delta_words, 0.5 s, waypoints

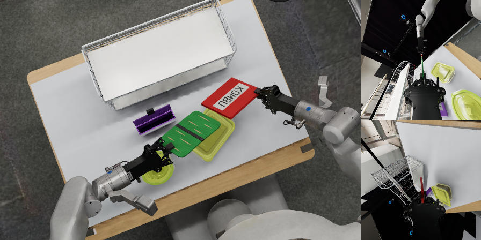R 229 1214 171, -67 62 41, 25 71 -66, 9. L -25 1151 13, 85 17 51, 25 72 -65, 4. Camera 1378, 0 100 8, 100 0 0

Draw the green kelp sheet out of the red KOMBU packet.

R right 21 up 10 away 14 tipaway 6 ccw 2 tipright 5 close 8 L up 1 tipaway 0 close 4
